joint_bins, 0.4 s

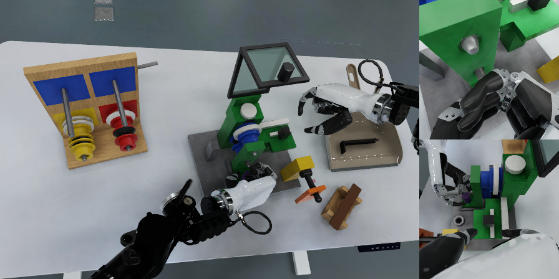R joints 82 -38 -23 79 -57 -3 -5, 446 -150 180, -12 63 -77, 98 19 0, 34, tips -34 97 197, -38 155 216, -44 110 161, -64 116 153, -85 122 146. L joints -24 -2 -34 -62 -132 23 -3, 356 -43 50, 58 -16 -80, -26 -97 0, 36, tips 40 105 193, 43 175 206, 46 120 151, 68 124 144, 89 128 137. Camera 146 195 762, 39 -19 -90, -7 -98 18

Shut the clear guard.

128 128 128 128 128 128 128 102 128 128 128 128 128 128 128 128 128 128 128 128 128 128 128 136 138 127 99 125 117 115 97 128 128 128 128 128 128 128 128 128 128 128 128 128 128 128
